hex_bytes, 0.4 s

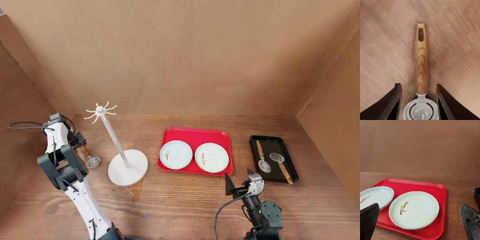R 230 624 286, -17 3 99, 98 4 17, 95. L -555 732 491, -12 97 19, 69 -6 72, 42. Camera 808, -1 72 69, 100 1 0

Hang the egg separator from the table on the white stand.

80080080080080080000080D8057FD8008008008F1
